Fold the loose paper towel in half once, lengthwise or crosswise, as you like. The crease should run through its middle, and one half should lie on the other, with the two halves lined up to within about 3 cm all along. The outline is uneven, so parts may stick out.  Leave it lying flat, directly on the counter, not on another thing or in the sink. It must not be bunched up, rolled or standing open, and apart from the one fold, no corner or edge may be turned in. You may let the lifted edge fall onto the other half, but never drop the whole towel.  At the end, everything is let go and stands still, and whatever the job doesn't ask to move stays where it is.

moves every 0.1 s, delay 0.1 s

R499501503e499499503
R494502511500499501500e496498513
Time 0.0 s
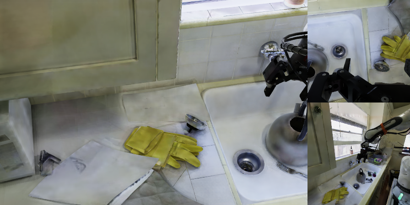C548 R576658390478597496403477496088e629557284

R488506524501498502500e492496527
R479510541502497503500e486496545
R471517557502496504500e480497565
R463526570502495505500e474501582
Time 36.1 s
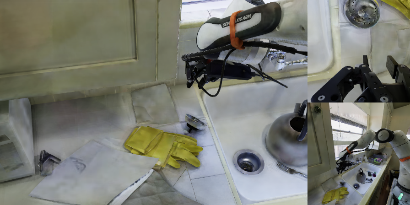C548 R532705449466594507407468480036e598585353

hold
hold
hold
hold
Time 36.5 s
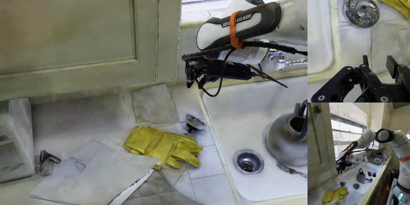C548 R532705449466594507407468480036e598585353

hold
hold
hold
hold
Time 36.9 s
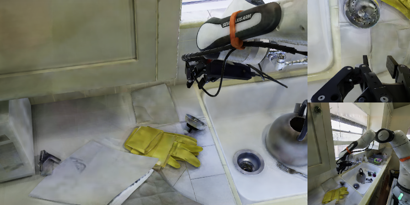C548 R532705449466594507407468480036e598585353

done
